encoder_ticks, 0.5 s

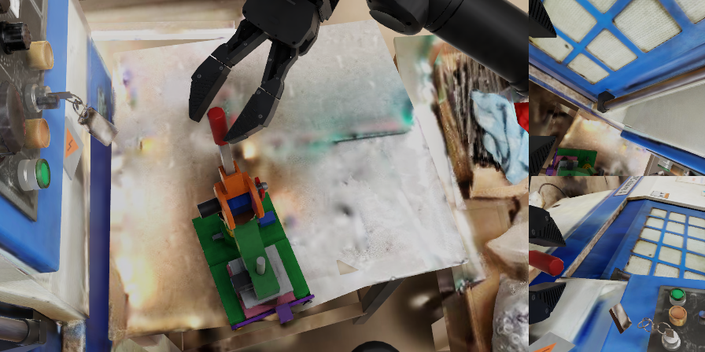R joints -46 -60 27 -96 -48 23 87, 449 -165 348, -14 92 -38, 99 16 2, 44. L joints 136 39 -172 -118 -164 69 48, 265 234 528, 54 -9 -84, -16 -99 0, 108. Camera 169 35 1039, 26 -26 -93, -71 -71 0
1526,1369,2353,957,1506,2312,3035,44,3597,2488,94,701,183,2833,2594,108

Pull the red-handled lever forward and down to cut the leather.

1531,1372,2358,949,1506,2315,3028,44,3597,2488,94,701,183,2833,2594,108
